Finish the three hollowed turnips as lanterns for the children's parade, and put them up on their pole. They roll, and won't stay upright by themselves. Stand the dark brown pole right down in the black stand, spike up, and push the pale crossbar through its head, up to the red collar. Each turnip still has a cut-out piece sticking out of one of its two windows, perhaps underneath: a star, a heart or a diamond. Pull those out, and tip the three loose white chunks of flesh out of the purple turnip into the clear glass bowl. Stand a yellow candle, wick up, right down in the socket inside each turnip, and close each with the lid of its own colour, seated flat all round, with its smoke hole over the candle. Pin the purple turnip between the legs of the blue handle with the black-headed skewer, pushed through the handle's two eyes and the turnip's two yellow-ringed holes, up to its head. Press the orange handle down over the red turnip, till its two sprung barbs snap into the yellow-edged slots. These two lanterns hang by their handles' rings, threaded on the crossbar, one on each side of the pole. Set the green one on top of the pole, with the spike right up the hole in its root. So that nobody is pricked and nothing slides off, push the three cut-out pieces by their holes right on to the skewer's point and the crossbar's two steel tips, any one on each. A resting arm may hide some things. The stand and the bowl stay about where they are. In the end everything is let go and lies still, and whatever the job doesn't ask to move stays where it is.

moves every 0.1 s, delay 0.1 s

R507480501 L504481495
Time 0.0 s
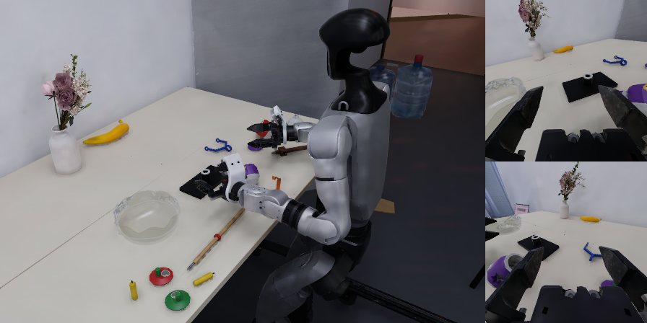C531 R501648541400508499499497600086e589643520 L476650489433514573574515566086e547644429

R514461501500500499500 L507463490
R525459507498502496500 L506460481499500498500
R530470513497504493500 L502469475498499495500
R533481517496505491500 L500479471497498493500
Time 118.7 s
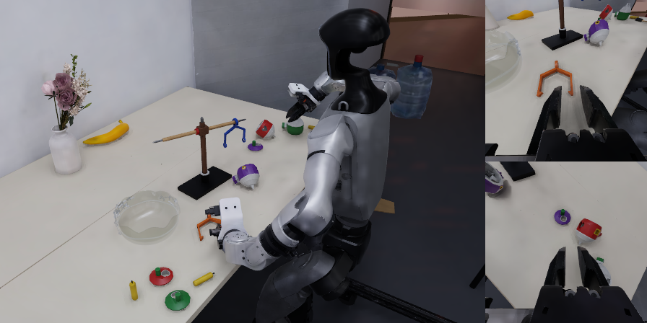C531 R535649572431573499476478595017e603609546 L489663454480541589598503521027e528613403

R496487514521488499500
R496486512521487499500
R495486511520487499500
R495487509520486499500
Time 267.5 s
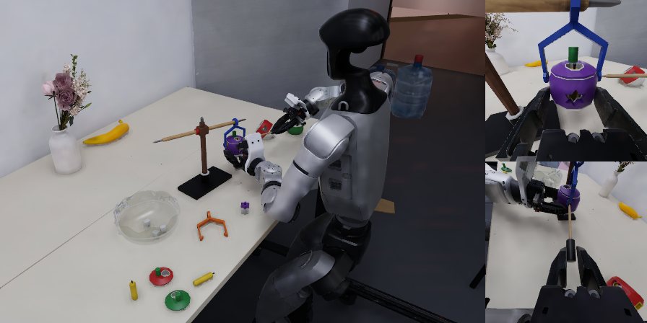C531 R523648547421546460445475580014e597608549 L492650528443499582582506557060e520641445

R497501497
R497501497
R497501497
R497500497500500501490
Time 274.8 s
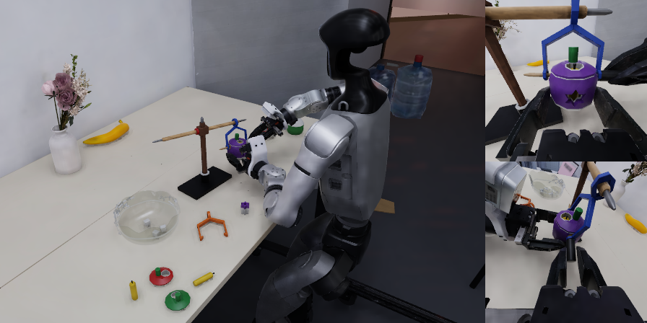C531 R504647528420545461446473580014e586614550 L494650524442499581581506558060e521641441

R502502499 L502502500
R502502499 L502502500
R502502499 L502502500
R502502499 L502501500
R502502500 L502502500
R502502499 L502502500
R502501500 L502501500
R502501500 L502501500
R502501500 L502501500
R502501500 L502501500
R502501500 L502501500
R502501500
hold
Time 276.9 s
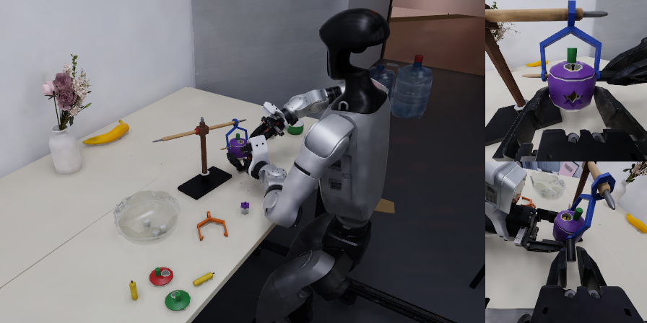C531 R504647527420545460445474580014e586614550 L494649524443499582582506557068e521641440

L498500499
L498500499
L498500499
L498500499
L506500488
L513500477
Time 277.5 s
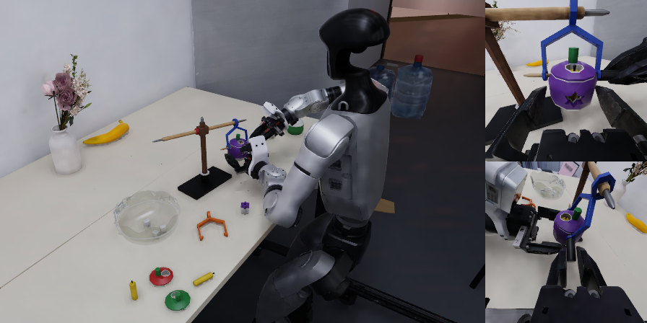C531 R504647527420545460445474580014e586614550 L495650523443499582582506557075e521641439

L517499469
L516500466498499500500
L510503466495505499492
L503505467491509497492
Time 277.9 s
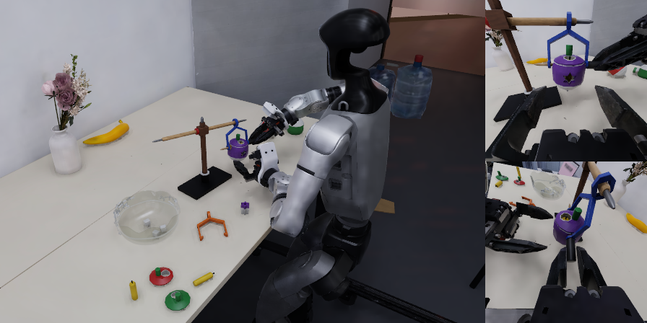C531 R504647527420545460445474580014e586614550 L501650513445500584584506554074e523639430

L498509466490513495487
L498510465490514493491
L496510463490514493486
L495509463491514493490
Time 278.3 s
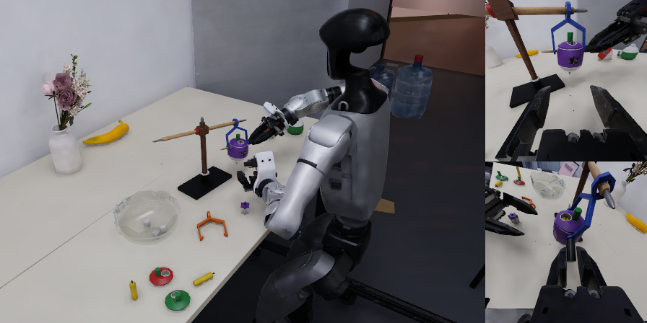C531 R504647527420545460445474580014e586614550 L503653501462514591592509537058e519628418

L494509462492515494486
L492510462492514495491
L490508473494508498495
L490507476495507499495
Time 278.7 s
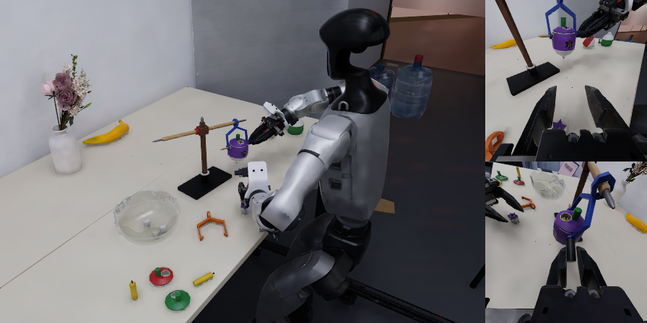C531 R504647528420545460445474580014e586614550 L504656490484524596599504515043e517617411

L490508476494507499495
L488509473493507499500
L489507480495503500500e503494496
L488506483496502500500e503496497
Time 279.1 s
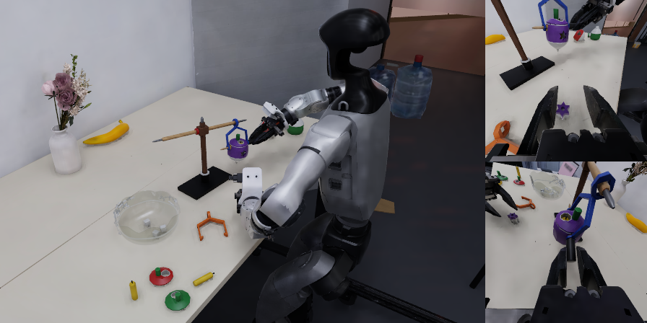C531 R504647528420545460446474580014e586614550 L504657483498529596600502502039e516613410

L487505484496501501500
L486504485496501502500
L486504485496501502500
L487504485496501502500
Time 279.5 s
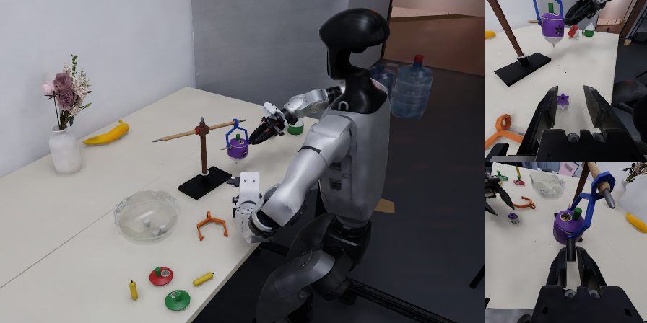C531 R504647528420545460446474580014e586614550 L505659480505531595600500495039e517612409

L486504485496501502500
L487504485496500502500
L486503489496498502500
L487502491497497502500
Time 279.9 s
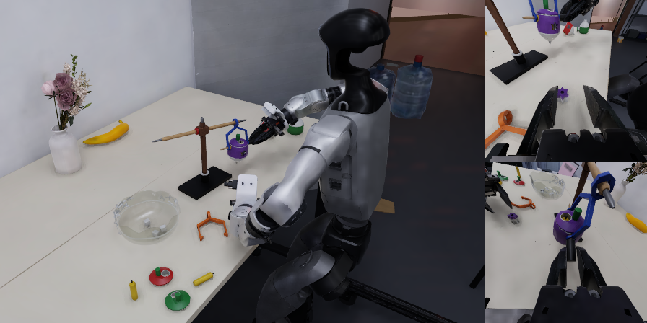C531 R504647528420545460446474580014e586614550 L505659477511532594599500489039e517612409

L487502493497496502500
L487503494497496502500
L487502494498495502500
L487503494498495502500
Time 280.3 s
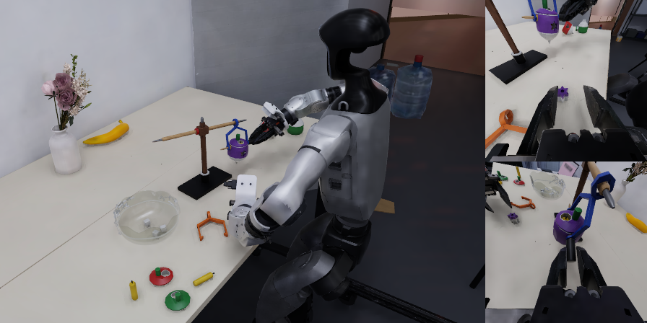C531 R504647528420545460446474580014e586614550 L505659477512533594599500488039e517612409

L487503494498495502500
L488503494497495502500
L488502494497496502500
L488502494498496502500
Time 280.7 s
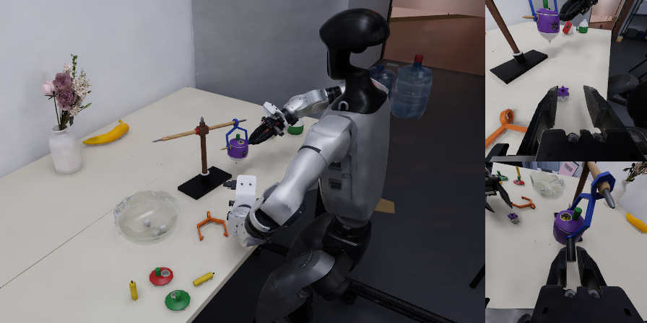C531 R504647528420545460445474580014e586614550 L504659476511533594599500488039e517612409

L488503494497496502500
L488503494497495502500
L488502494498495502500
L488502494498496502500
